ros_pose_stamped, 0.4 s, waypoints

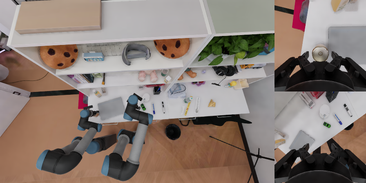R 331 -224 330, 0 2 -100, -68 -73 -1, 85. L 349 246 89, 11 2 -99, 14 -99 0, 85. Camera 123 -230 1553, 27 -4 -96, -14 -99 0
right_pose: {position: {x: 0.3315, y: -0.2240, z: 0.3298}, orientation: {x: -0.931, y: 0.365, z: 0.002, w: 0.008}}
right_gripper: {position: 0.0850}
left_pose: {position: {x: 0.3486, y: 0.2461, z: 0.0893}, orientation: {x: -0.996, y: -0.069, z: -0.055, w: 0.005}}
left_gripper: {position: 0.0847}

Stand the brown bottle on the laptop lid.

right_pose: {position: {x: 0.3315, y: -0.2240, z: 0.3297}, orientation: {x: -0.931, y: 0.365, z: 0.002, w: 0.008}}
left_pose: {position: {x: 0.3482, y: 0.2468, z: 0.0689}, orientation: {x: -0.996, y: -0.066, z: -0.054, w: 0.002}}
left_gripper: {position: 0.0446}
